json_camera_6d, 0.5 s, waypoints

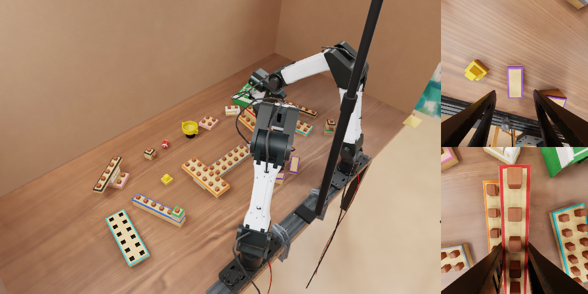R 171 -109 1316, -15 54 83, 83 -40 40, 31. L 195 72 1132, 1 72 70, 36 -65 67, 58. Camera 912, 0 -71 -70
{"right": {"position": [0.171, -0.109, 1.316], "rotation": [-0.545, -0.745, 0.385, 0.826, -0.397, 0.401], "gripper": 0.031}, "left": {"position": [0.195, 0.072, 1.132], "rotation": [-0.931, -0.247, 0.268, 0.365, -0.651, 0.665], "gripper": 0.058}}

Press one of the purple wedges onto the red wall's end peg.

{"right": {"position": [0.171, -0.109, 1.316], "rotation": [-0.546, -0.744, 0.385, 0.825, -0.398, 0.402], "gripper": 0.019}, "left": {"position": [0.193, 0.083, 1.144], "rotation": [-0.931, -0.253, 0.264, 0.366, -0.654, 0.662], "gripper": 0.060}}
